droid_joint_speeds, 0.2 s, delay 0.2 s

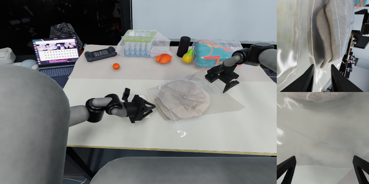R joints -50 40 -39 -55 -32 -28 -75, 580 -350 37, 1 -1 -100, 90 44 0, 89. L joints -27 59 -61 -118 125 14 2, 420 4 50, 36 -83 -42, 17 -38 91, 26. Torso joints 560. Base. Camera 63 61 519, 70 0 -72, 0 -100 0

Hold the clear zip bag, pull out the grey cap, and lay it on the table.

[0.02, -0.01, 0.01, 0.00, 0.00, 0.00, 0.00, 0.00, 0.01, -0.01, 0.00, 0.01, 0.00, 0.00, 0.00, 0.71, 0.000, 0.000, 0.000, 0.00]
